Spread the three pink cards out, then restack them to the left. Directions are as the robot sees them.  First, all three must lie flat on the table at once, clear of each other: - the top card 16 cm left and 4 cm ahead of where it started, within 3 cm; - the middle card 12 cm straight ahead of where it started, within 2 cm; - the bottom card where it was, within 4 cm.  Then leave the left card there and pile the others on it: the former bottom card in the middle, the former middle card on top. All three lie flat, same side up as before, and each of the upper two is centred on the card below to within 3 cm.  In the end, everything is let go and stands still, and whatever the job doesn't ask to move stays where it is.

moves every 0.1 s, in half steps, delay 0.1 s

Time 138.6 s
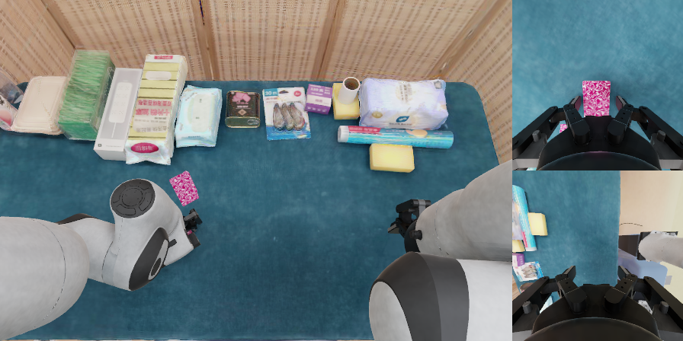C568 R556641270497600497496497400085e554556153 L452716293500600500416500446072e437559234

L502502512
L503502510
L502502509
L502502509
L502502509
L502502509
L502502509
L502502509
L502502506
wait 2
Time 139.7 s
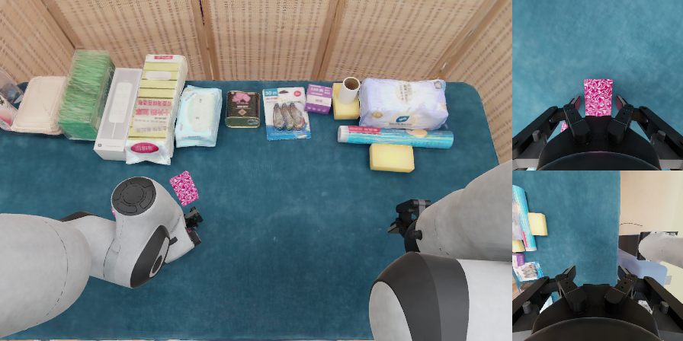C568 R556641270497600497496497400085e554556153 L452716294501600500416501446072e437560235

hold
hold
L499498498498500501473
L499498498498500501473
L499500498498500501477
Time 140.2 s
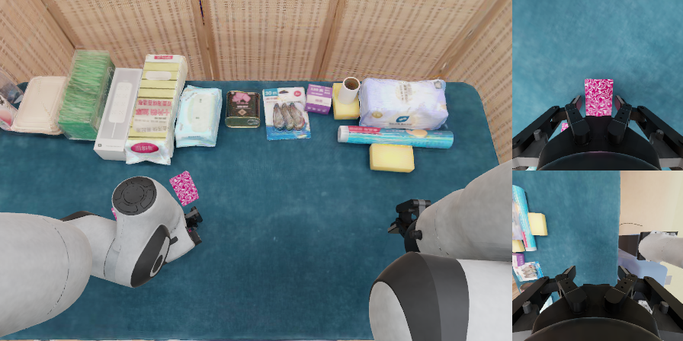C568 R556641270497600497496497400085e554556153 L452717294501600500416501446063e437560235

L499496498498500501487
L499496496498500501493
L498496494498500501493
L498496494498502501493
L496496495
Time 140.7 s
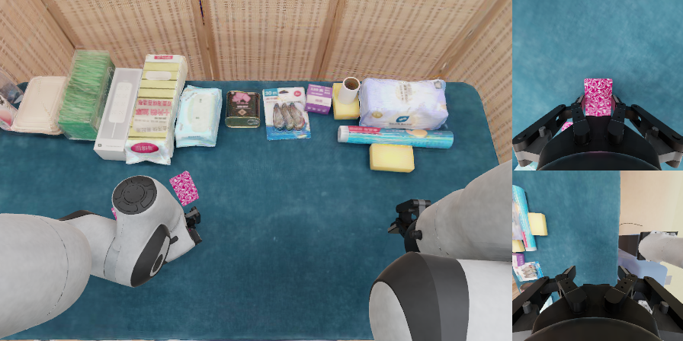C568 R556641270497600497496497400085e554556153 L452716294500600500416500446053e437560235

L496496495
L496496495
L496496495
L496496495
L496496495
L496496495
L496496495
L497496497
L497496497
L499494498
L499494498
L499494498
L499494498
L499496498
L499496498
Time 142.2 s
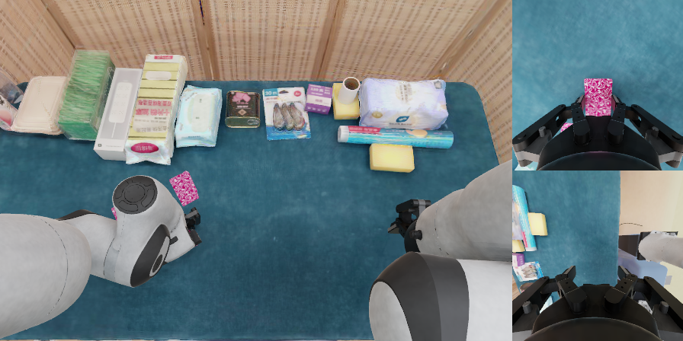C568 R556641270497600497496497400085e554556153 L452716294500600500416500446053e437560234

L499496498
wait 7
L486482502500500500460
L474464506
L448456516
L427452522
